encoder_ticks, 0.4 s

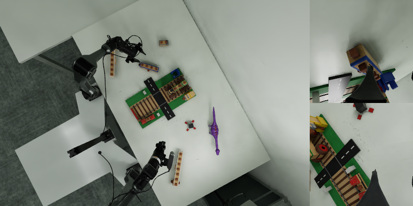R joints 21 61 -49 0 53 61, 241 -208 195, 46 18 -87, -53 -73 -43, 47. L joints 26 103 -61 -51 49 -44, 385 344 75, 45 -42 -79, 89 31 33, 55. Camera 294 -5 1331, 2 4 -100, 88 -47 0
2289,2744,1494,2044,2647,2742,47,2348,3225,1353,1469,2604,1548,55

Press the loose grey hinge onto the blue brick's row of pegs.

2289,2744,1494,2044,2647,2742,48,2332,3256,1266,1526,2628,1708,56
